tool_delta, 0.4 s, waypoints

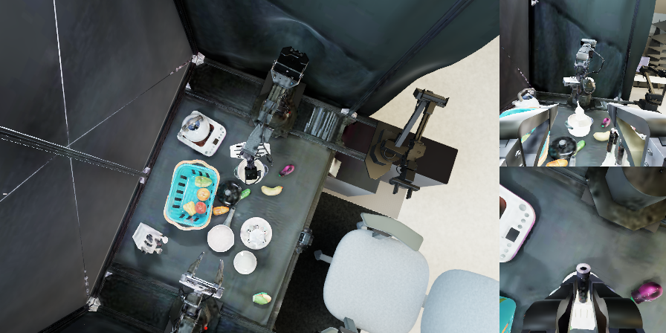R 1 1332 236, 0 98 18, 100 -1 4, 11. L -134 1173 -179, 34 -6 94, 93 -11 -35, 61. Camera 1478, 0 99 12, 100 0 0

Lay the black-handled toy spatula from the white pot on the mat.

R389599480502465514489 L500500500500500500500
